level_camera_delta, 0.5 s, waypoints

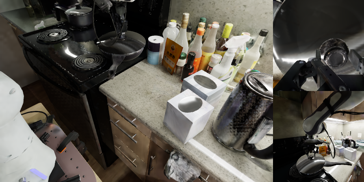R -84 369 833, -1 100 3, -43 -3 90, 57. Camera 534, 0 68 73, 100 0 0

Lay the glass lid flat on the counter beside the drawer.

R502465501497500499444
